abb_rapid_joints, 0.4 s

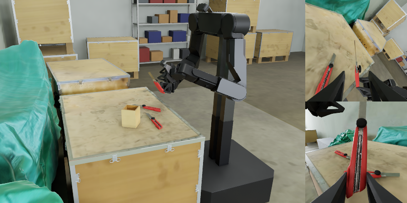R joints 9 27 32 -93 -14 11 -22, 428 -78 99, 72 69 3, 69 -72 0, 31. L joints 3 -13 -13 112 60 -5 -56, 488 43 233, 48 -83 -30, -54 -55 64, 40. Torso joints 51. Base. Camera 1046 1471 628, -32 -88 -34, -94 34 0
T_ROB_R: MoveAbsJ [9.3,26.8,32.5,-93.0,-14.0,11.1,-21.6], vmax, fine, tool0;
T_ROB_R: g_MoveTo 30.8;
T_ROB_L: MoveAbsJ [2.8,-12.6,-13.5,112.5,60.2,-4.5,-56.4], vmax, fine, tool0;
T_ROB_L: g_MoveTo 39.9;
Set_torso [50.9];
Set_base [0.0,0.0,0.0];

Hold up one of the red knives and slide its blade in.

T_ROB_R: MoveAbsJ [9.3,25.5,33.6,-92.9,-12.7,11.0,-23.6], vmax, fine, tool0;
T_ROB_R: g_MoveTo 14.6;
T_ROB_L: MoveAbsJ [4.5,-10.1,-16.1,109.1,57.3,-4.5,-54.6], vmax, fine, tool0;
T_ROB_L: g_MoveTo 39.8;
Set_base [0.0,-0.1,0.0];
